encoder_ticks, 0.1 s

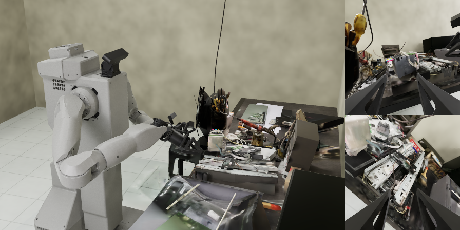R joints -63 -55 68 127 -72 -54 -37, 584 -89 147, 81 27 -52, 54 -68 50, 54. L joints -13 46 -23 -139 21 5 -36, 457 157 128, 96 -18 22, -16 -98 -11, 63. Torso joints -555. Base. Camera 1118 -1645 920, -37 87 -34, 92 39 0
1332,1419,2822,3494,1232,1431,1632,54,1900,2572,1782,462,2290,2104,1636,63,-555,0,0,2048

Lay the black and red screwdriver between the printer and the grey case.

1319,1413,2822,3487,1086,1433,1542,55,1899,2572,1782,462,2290,2105,1636,64,-555,0,0,2048
